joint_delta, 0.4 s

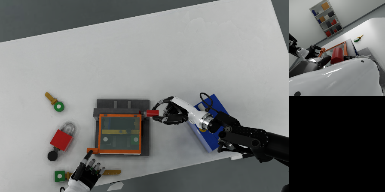R joints 42 -38 7 89 -23 -12 2, 395 -69 134, 13 99 -8, 86 -16 -49, 22, tips -19 117 200, -20 166 220, -32 110 174, -53 115 167, -72 125 156. L joints -16 37 -12 -87 -36 -6 -15, 332 154 90, 84 -47 27, 25 -12 -96, 20, tips 30 115 189, 33 172 200, 39 126 148, 60 131 142, 81 134 135. Camera 170 16 1276, 25 -6 -97, -24 -97 0

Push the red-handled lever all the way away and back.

R443506472552455423544478t500500500i500500500 L500500500500500500500480t500499500i500500500
